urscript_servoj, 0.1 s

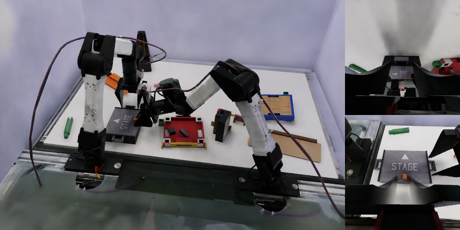R joints 59 120 65 32 -31 -13, 209 192 57, -3 94 -34, 100 4 0, 35. L joints -9 111 82 -61 0 -10, 317 250 51, -1 1 -100, 1 -100 -1, 67. Camera -714 -79 863, 77 11 -63, 14 -99 0
servoj([1.0266, 2.0960, 1.1389, 0.5498, -0.5444, -0.2234]) # right
rq_move(156) # right
servoj([-0.1561, 1.9433, 1.4279, -1.0625, 0.0055, -0.1669]) # left
rq_move(66) # left

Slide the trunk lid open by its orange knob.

servoj([1.0348, 2.1131, 1.1529, 0.5630, -0.5050, -0.2024]) # right
servoj([-0.1550, 1.9706, 1.4075, -1.0142, -0.0027, -0.1624]) # left
rq_move(70) # left
